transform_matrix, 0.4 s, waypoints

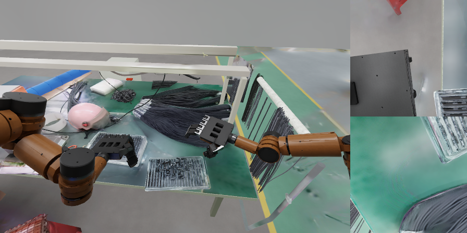R 628 -145 154, 14 4 -99, -93 -34 -15, 110, tips -94 -58 161, -147 -175 145, -124 -197 143, -38 -91 42, -19 -109 35. L 534 216 155, -17 -26 -95, 78 55 -29, 71, tips -94 70 153, -115 141 156, -93 162 152, -37 90 43, -19 109 34. Base. Head 0 39. Camera 95 -1 787, 78 0 -63, 0 -100 0
right matrix: 0.343 -0.928 0.143 0.628 -0.939 -0.341 0.038 -0.145 0.014 -0.148 -0.989 0.154; gripper: 0.110; thumb: -0.094 -0.058 0.161; index: -0.147 -0.175 0.145; middle: -0.124 -0.197 0.143; ring: -0.038 -0.091 0.042; little: -0.019 -0.109 0.035
left matrix: -0.598 0.784 -0.167 0.534 0.793 0.550 -0.261 0.216 -0.113 -0.288 -0.951 0.155; gripper: 0.071; thumb: -0.094 0.070 0.153; index: -0.115 0.141 0.156; middle: -0.093 0.162 0.152; ring: -0.037 0.090 0.043; little: -0.019 0.109 0.034
base: 0.000 0.000 0.000
head: 0.000 0.686

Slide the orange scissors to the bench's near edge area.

right matrix: 0.343 -0.928 0.145 0.628 -0.939 -0.341 0.038 -0.145 0.014 -0.149 -0.989 0.155; thumb: -0.093 -0.058 0.160; index: -0.147 -0.174 0.146; little: -0.019 -0.109 0.034
left matrix: -0.599 0.783 -0.166 0.534 0.793 0.551 -0.260 0.216 -0.112 -0.288 -0.951 0.155; gripper: 0.070; thumb: -0.094 0.070 0.152; index: -0.116 0.142 0.157; ring: -0.037 0.091 0.043; little: -0.019 0.110 0.034
base: 0.008 0.018 0.003
head: 0.000 0.685
